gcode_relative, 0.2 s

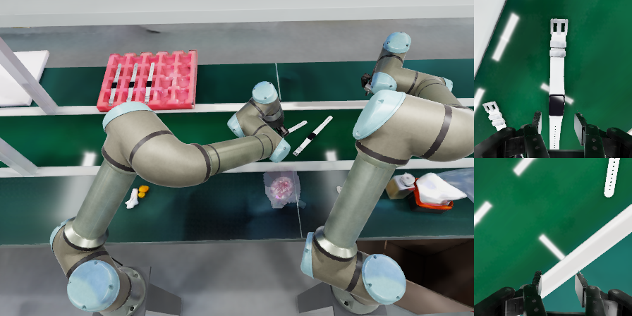R 719 -580 123, 17 -17 -97, 70 72 0, 45. L 604 -187 48, 18 -29 -94, 85 53 0, 45. Camera -99 -4 1026, 51 0 -86, -2 -100 -1

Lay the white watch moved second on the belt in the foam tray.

T1 G91 G1 X0.0 Y0.0 Z0.0 A0.0 B0.0 C0.0 S44.6
T2 G91 G1 X0.2 Y-0.5 Z-9.6 A0.0 B0.0 C0.0 S45.3
